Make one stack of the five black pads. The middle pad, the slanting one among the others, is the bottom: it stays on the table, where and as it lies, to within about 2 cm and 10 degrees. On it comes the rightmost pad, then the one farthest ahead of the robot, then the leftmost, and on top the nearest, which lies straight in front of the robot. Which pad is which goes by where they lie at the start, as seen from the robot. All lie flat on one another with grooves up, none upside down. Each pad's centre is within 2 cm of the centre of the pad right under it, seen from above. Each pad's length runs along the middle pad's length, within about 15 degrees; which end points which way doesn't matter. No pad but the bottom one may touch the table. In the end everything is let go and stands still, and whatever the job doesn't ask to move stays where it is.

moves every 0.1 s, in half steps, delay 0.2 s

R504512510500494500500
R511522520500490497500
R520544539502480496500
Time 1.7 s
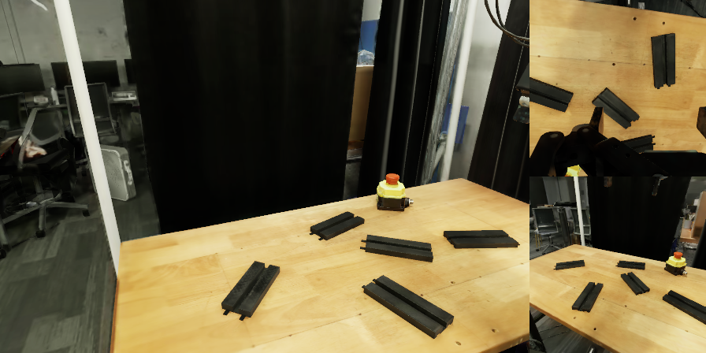C521 R609534389480598505412484455083e641475268

R527560556503472494500
R529564561502470493500
R530568565503468492500
R531568566503466492500
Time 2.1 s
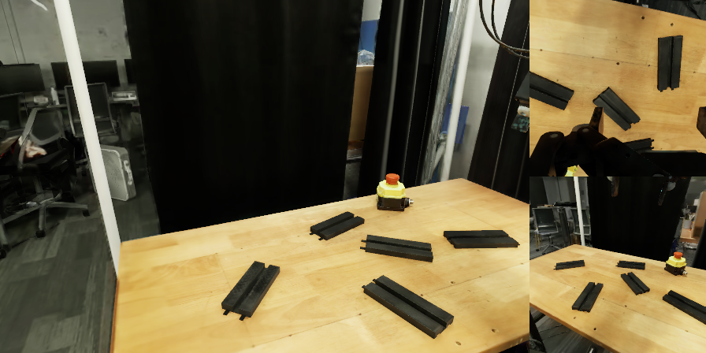C521 R612541394480598503417485447083e641473273

R534568572505464490500
R527550556503472492500
R530548559503472492500
R533550562503468492500
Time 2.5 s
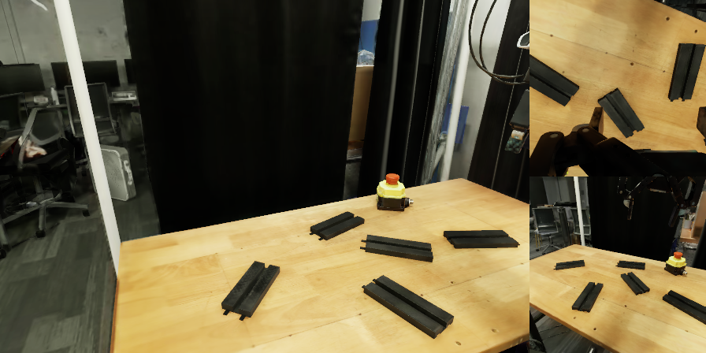C521 R615552402482598501425487435083e640469282

R538556571505466490500
R532544558503472492500
R533548562503472489500
R533550565503470489500
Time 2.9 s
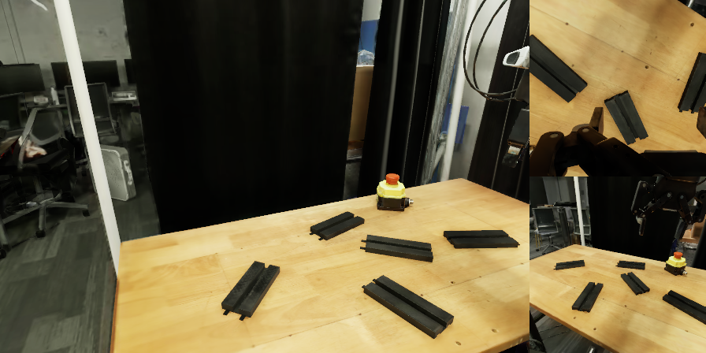C521 R619560409484599500435490425083e637467292

R535558574505466490500
R529546561502474493500
R527548562502472493500
R524550567503470494500
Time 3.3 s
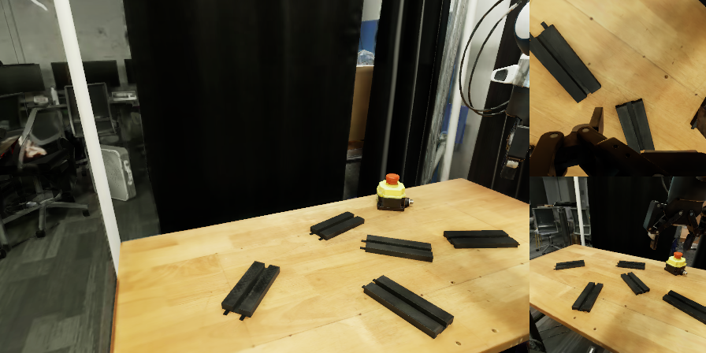C521 R623567416488599500444493417083e634465301

R528558575503468494500
R522546562502476496500
R526550563503474494500
R526554569503470494500
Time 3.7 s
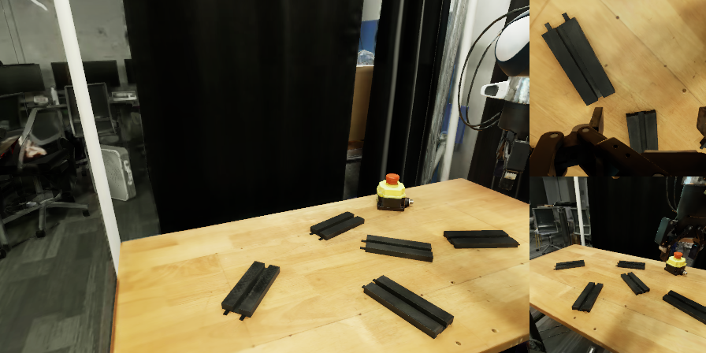C521 R626575423491600499456495410083e628465312

R528562575503466494500
R524548562503474494500
R527556562503474492500
R526562560503472492500
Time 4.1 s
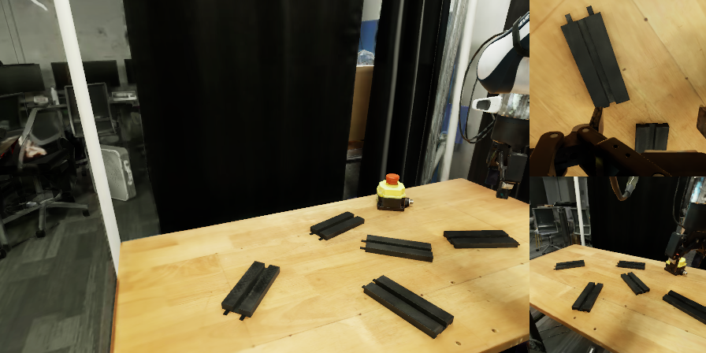C521 R630584431493600499470497405083e618467325

R526558558503472494500
R525562551503474494500
R521558543504476496500
R514552536503480497500
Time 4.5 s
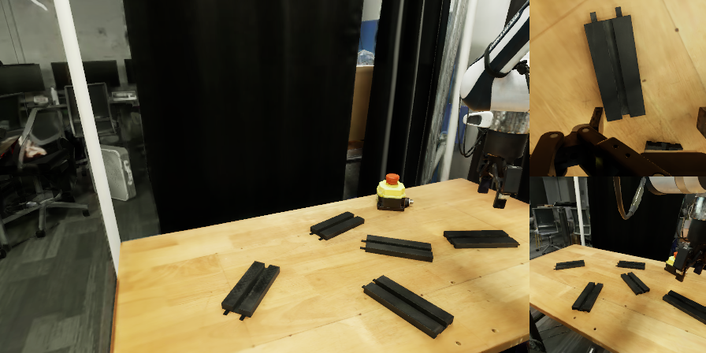C521 R632593437497600498482498402083e610470335

R509538530504484499500
R506530524503486500500
R503524521504488502500
R501520518504490502500
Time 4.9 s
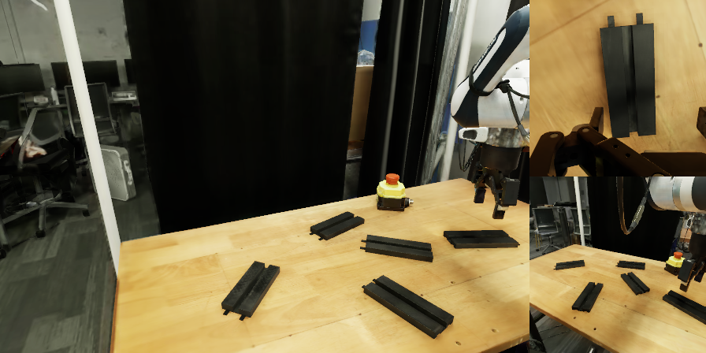C521 R634600439500600498490498401083e606474341

R502518517504490502500
R501516516504492502500
R501518516504492502500
R499518514504492502500
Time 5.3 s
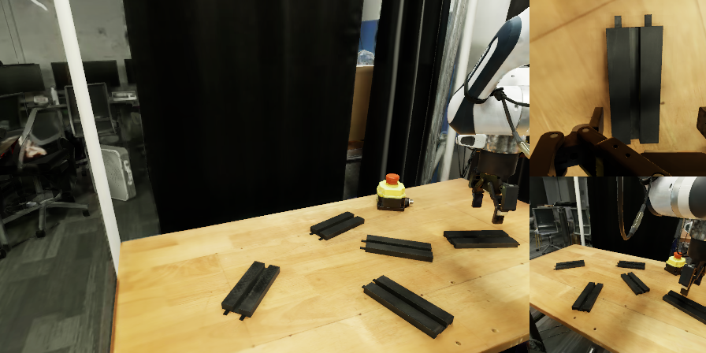C521 R634603440501600498495498400083e605475344

R499514514504494502500
R500508511504496504500
R500504511504496504500
R500500511504498504500
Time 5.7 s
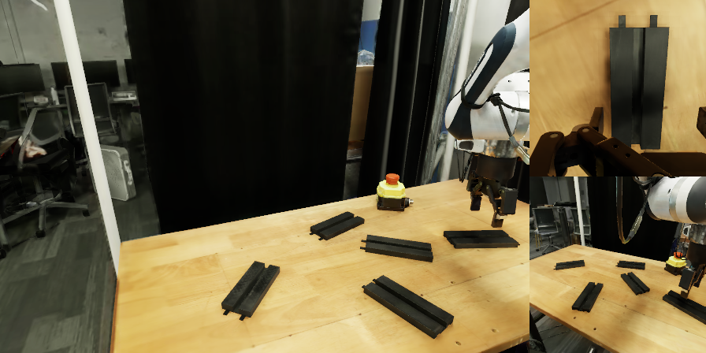C521 R634605441502600498498498400083e604476345

R500500511
R497500511
R497500511
R497500511
R498498513
R500498511
R500498508
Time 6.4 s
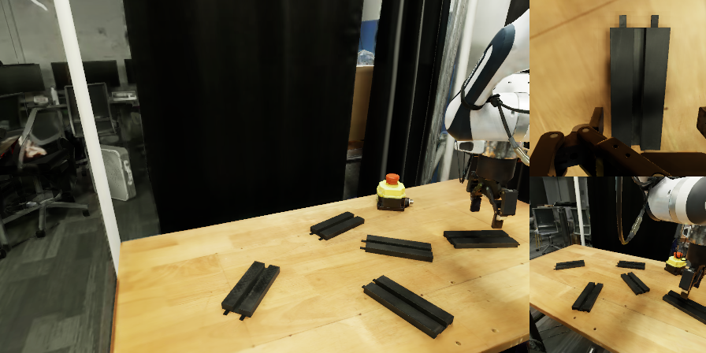C521 R634606441501600499498499400083e604476345

R500498508
R498500507
R497500508
R498498507
R498498507
R500498508
R500498508
R500498508
R498498507
R498500507
R500500506
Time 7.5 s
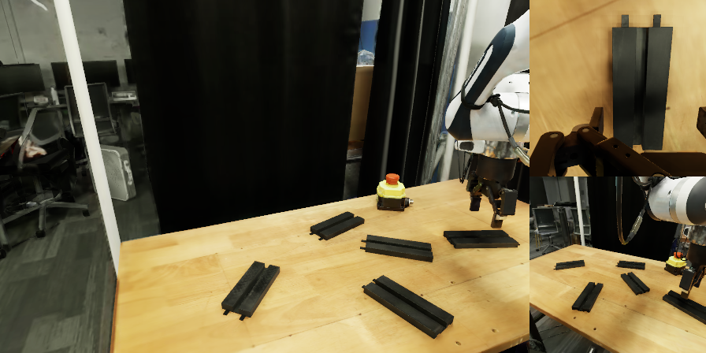C521 R634606441501600499498499400083e605476346

R500500506
R500498506
R498498504
R498498504
R498500504
R498500504
R498500504
R498500504
R500500503
R500498503
hold
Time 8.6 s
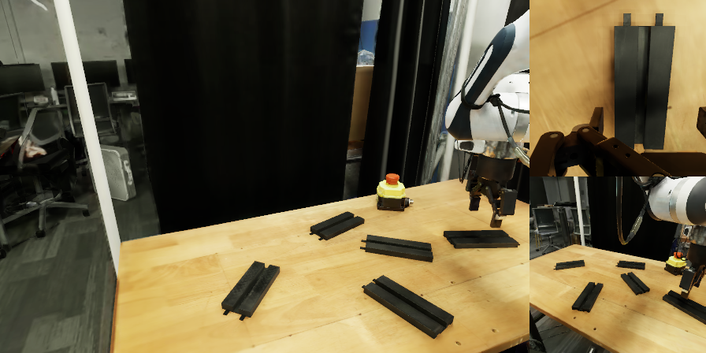C521 R634606442500600500498500400083e605476346

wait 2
R500514503
R501530501
R503548500
R504562499
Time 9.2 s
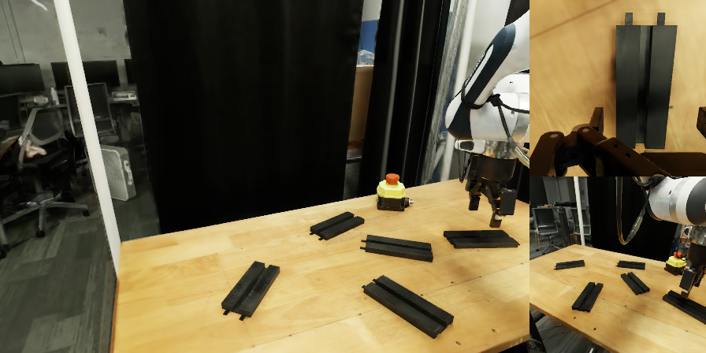C521 R634606442499600500498500400083e605477347

R506564497
R504560496
R504550499
R503540500
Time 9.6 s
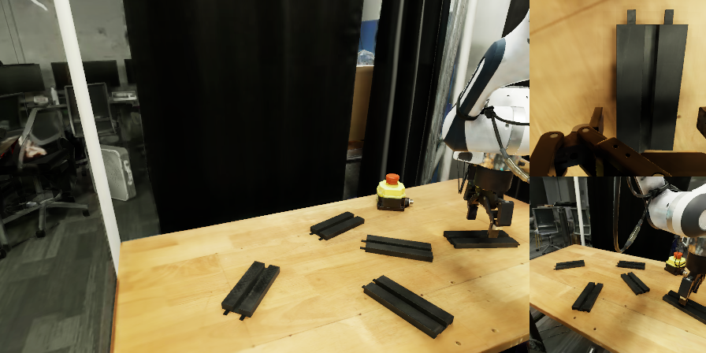C521 R634615442499600500498500400083e604480351

R501526501
R501518501
R500510503500500500460
R500504503500500500460
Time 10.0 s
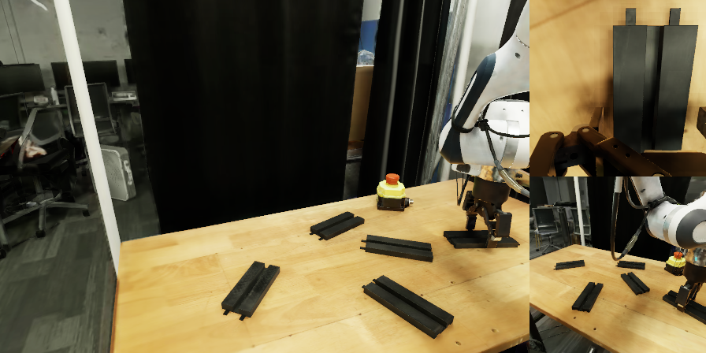C521 R634620442500600500498500400083e603482353

R503502503500500500460
R501502501500500500460
R501502501500500500460
R501502501500500500460
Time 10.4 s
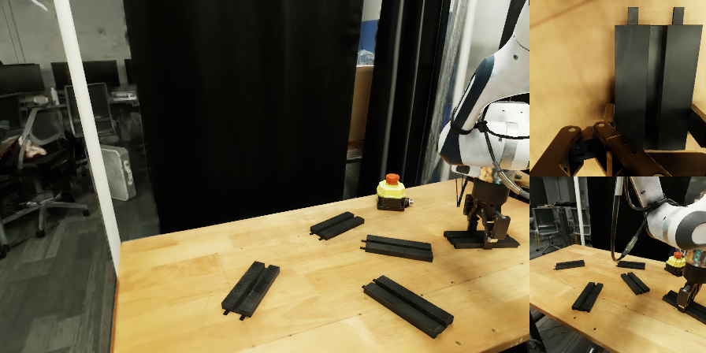C521 R634620442500600500498500400064e603483354

R501502501500500500460
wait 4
R500488500
R500474500
R500452500
R500430497
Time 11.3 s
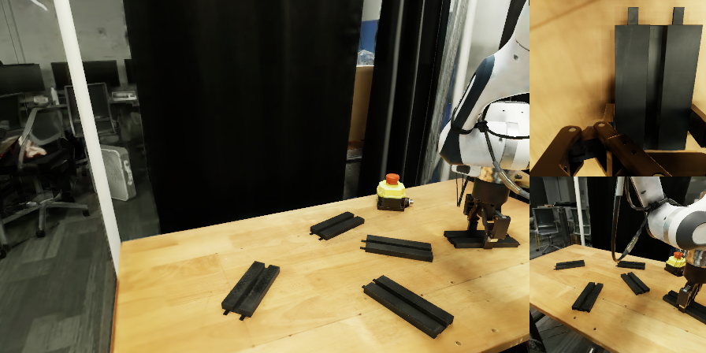C521 R635620442500600500498500400064e603483354

R499426490
R498428483
R494446479
R494464476
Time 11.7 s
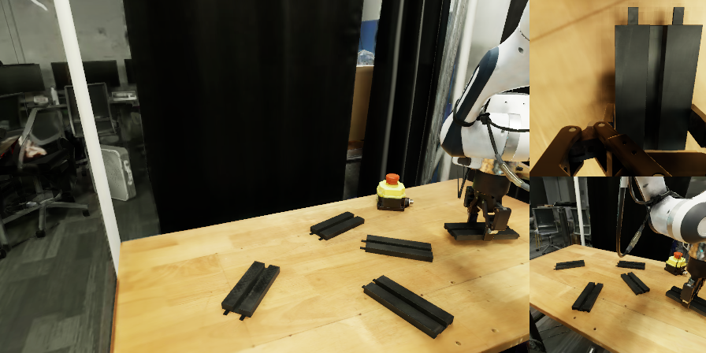C521 R635614445499600502500502400064e604481352

R495476474494504497490
R495484474494504497490
R495484474494504497490
R497484473494504497490
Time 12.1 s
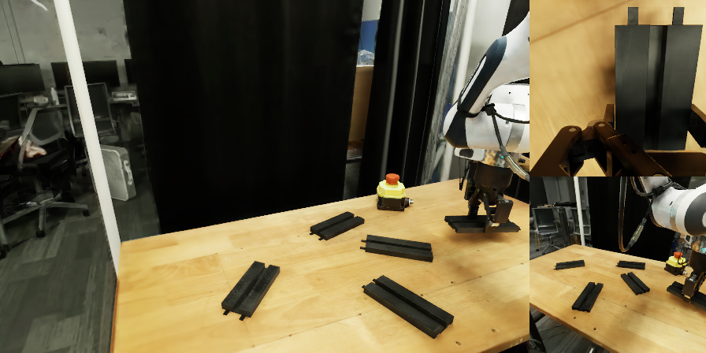C521 R635611445498600503500503400064e605480350

R498484474494504497490
R498484474494504497490
R498484474494504497490
R498484474494504497490
R498484474494504497490
R495486477496504498490
R495488483
R495492488
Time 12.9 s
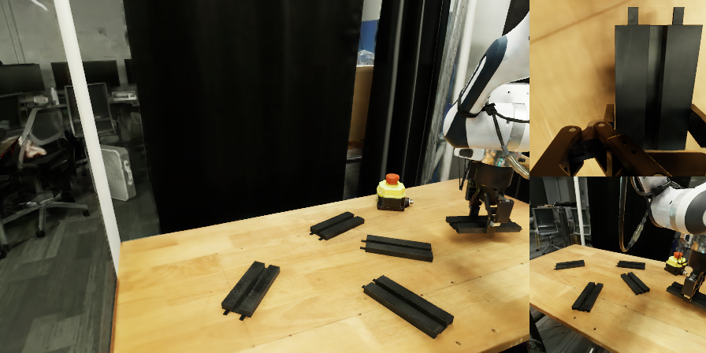C521 R635611444500600501499501400064e605479350

R499494493
R500496494
R502498496
hold
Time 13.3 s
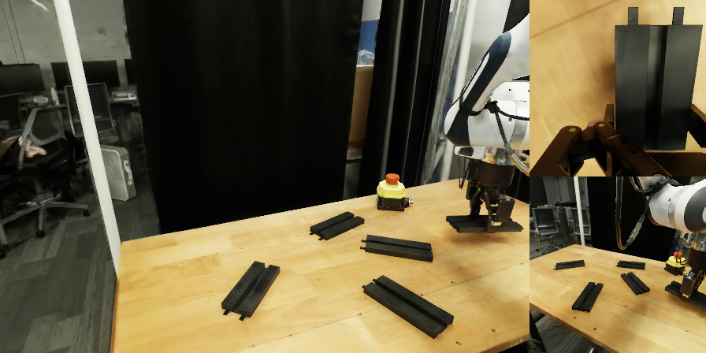C521 R635609442500600501499501400064e605478348

hold
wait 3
R483492496500504500490
R465488494500506500490
R438484492500510500490
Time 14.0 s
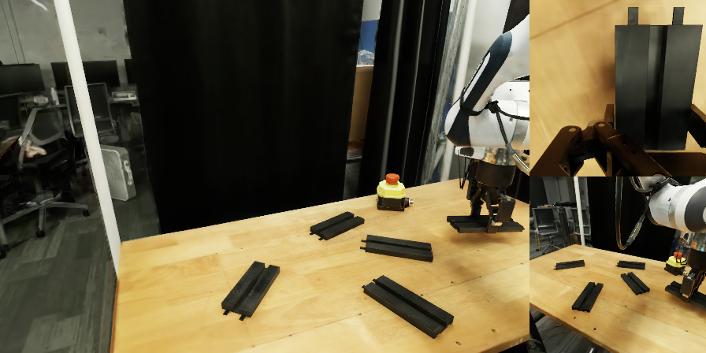C521 R635609442500600500498500400064e605477347

R417484490500512500490
R410484488500514500490
R407486485500514500490
R410490485500516500490
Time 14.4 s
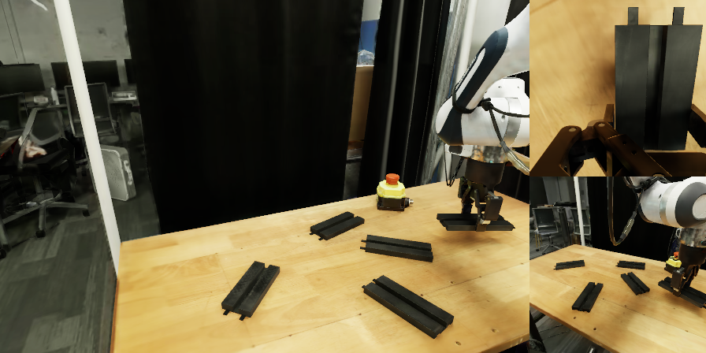C521 R624607441500600500492500400064e603476344

R410492485500516500490
R433496489500514500490
R431498490500514500490
R428500490501514501490
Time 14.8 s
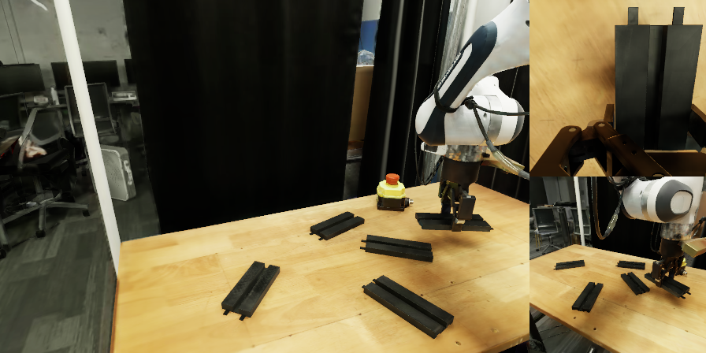C521 R611606439500600500486500401064e601475341

R418500491501516501490
R429500494501512501490
R424500494503512500490
R421502494501514499490
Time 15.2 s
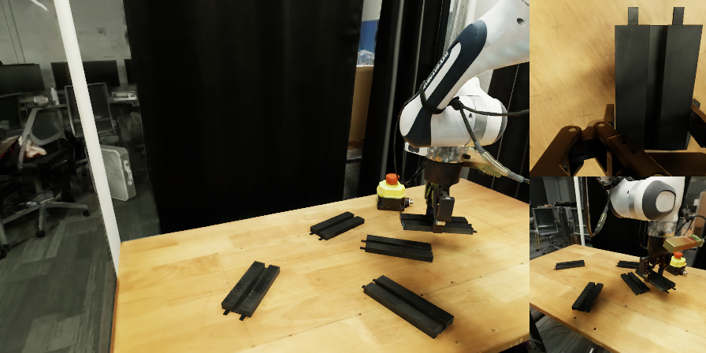C521 R600606437500600499479499402064e598474339

R418504494501514499490
R424516497503514500490
R435524500503512500490
R450530505503510500490
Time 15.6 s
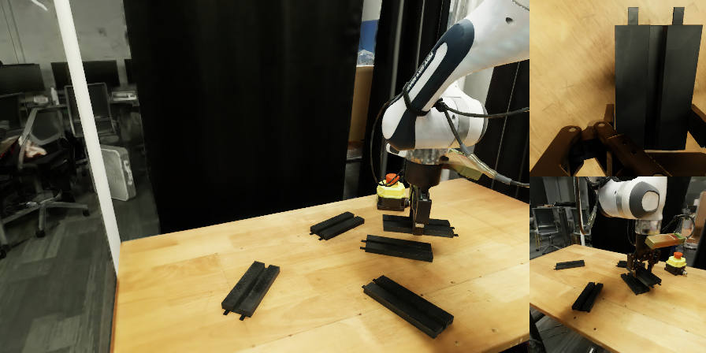C521 R586606434500600499471499404064e595474337

R467532511504508499490
R481538515504506499490
R487542518
R489544518
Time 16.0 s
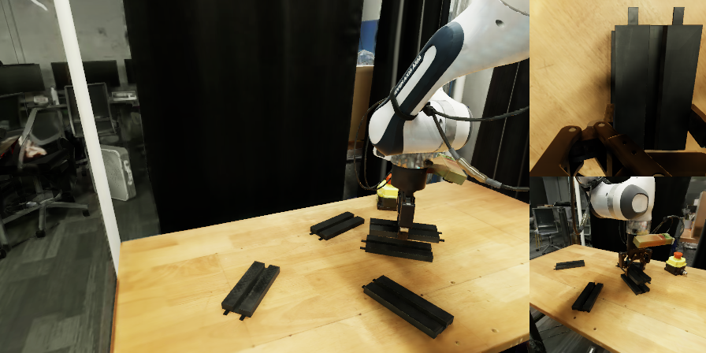C521 R580607433500600499468499405064e593474337

R489542518
R489542518
R492534518
R494534520
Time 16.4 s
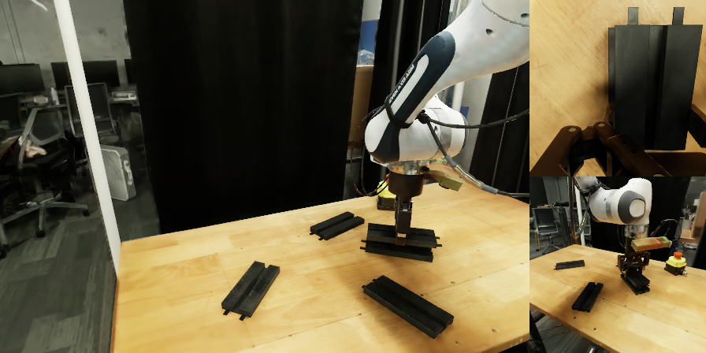C521 R579611432501600499468499405064e591476338

R494534520
R494532520
R496528520
R496524520
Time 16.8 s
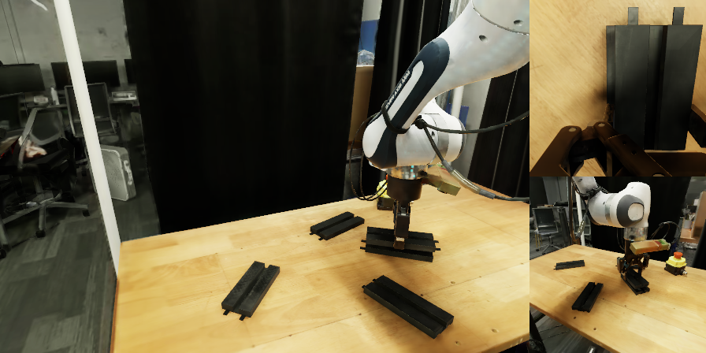C521 R579613432502600499467499406064e590477339

R496520520
R495518521
R494518520
R496518517
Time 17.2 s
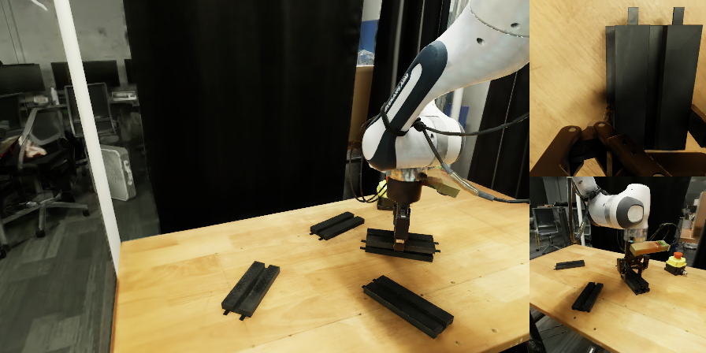C521 R579614432501600499466500406064e590477340

R496514517
R496512517
R496512517
R496512517
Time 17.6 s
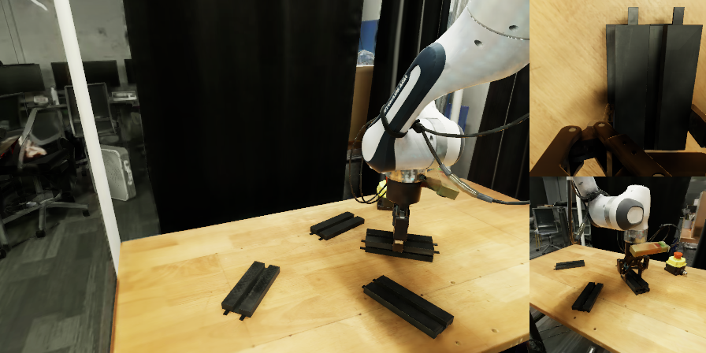C521 R579615433501600499466500406064e589478340

R496512517
R498512515
R500508511
R500504506
hold
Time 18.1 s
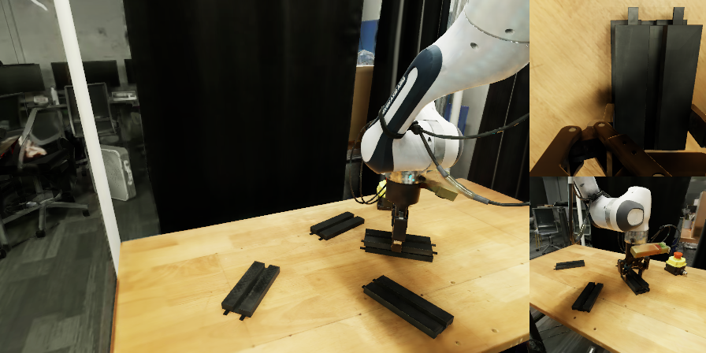C521 R579616434500600500466500406064e589478341

hold
hold
R499498501500498500519
R499498501500498500519
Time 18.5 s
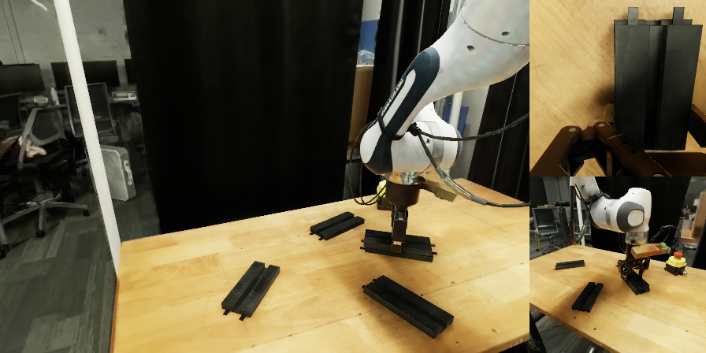C521 R579616434500600500466500406064e588479342

R499500501500500500519
R500500500499500501512
hold
hold
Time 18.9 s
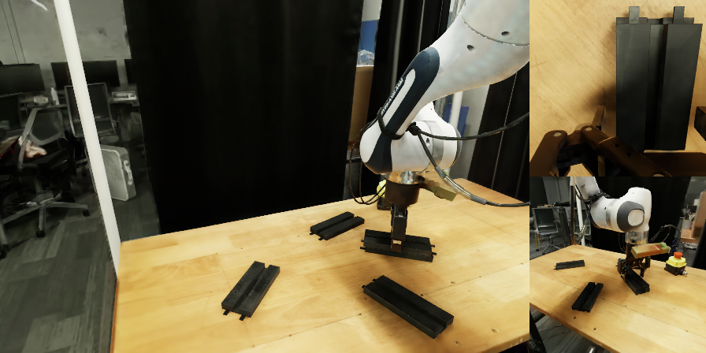C521 R579616435500600501467501406083e589479342

hold
hold
R499502496
hold
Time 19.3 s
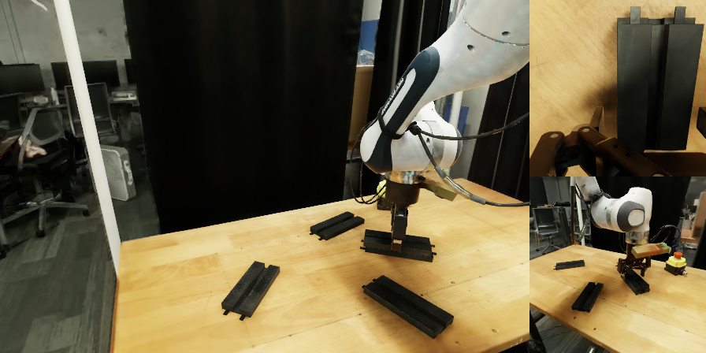C521 R578616435500600500467500406083e589479342

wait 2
R500482497
R500464497
R499430499500488500500
R497400500499476499500
R484390512499460499500
R468392524499450499500
R455424539500446497500
